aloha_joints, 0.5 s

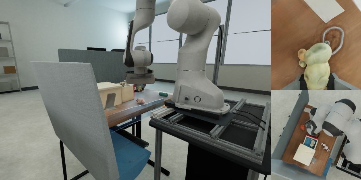R joints -11 30 -4 -146 18 176 50, 401 -134 25, 0 -1 -100, -60 -80 1, 26. Camera -238 576 229, 68 -70 -22, -72 -70 0
[-0.188, 0.529, -0.062, -2.550, 0.316, 3.069, 0.868, 0.33]

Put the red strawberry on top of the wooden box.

[-0.204, 0.557, -0.040, -2.531, 0.328, 3.081, 0.877, 0.83]
